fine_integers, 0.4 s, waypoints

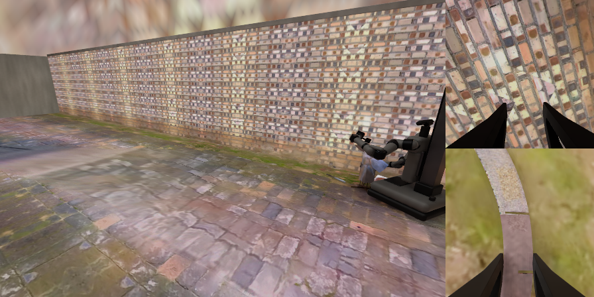R 579 -173 20, 54 4 -84, 28 -95 13, 28. L 458 175 569, 41 -90 -16, 21 26 -94, 35. Base. Camera -1045 2277 1124, 89 -35 -30, -37 -93 0
57881,-17312,2007,29313,4807,8643,2750,45806,17522,56919,-1347,20902,-16615,3503,0,0,0

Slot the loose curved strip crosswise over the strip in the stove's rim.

63376,-16809,6059,28631,4418,11866,0,45823,17542,56933,-1355,20911,-16615,3617,2,0,6
